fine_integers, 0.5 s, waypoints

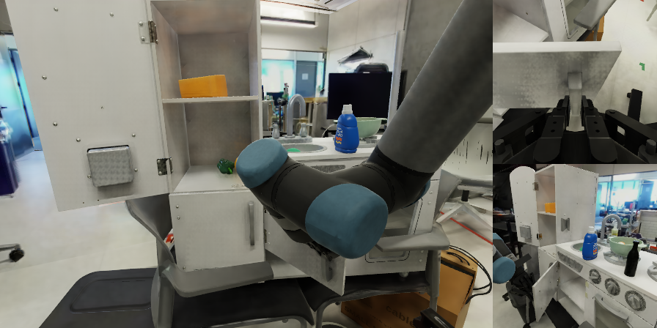R 574 119 98, 22 -57 -79, -93 -35 0, 13. Camera 203 403 406, 92 -30 -25, -32 -95 -4
57404,11902,9788,21960,-15163,7526,1258

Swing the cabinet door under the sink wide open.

57060,21095,9795,17490,-19024,6032,9
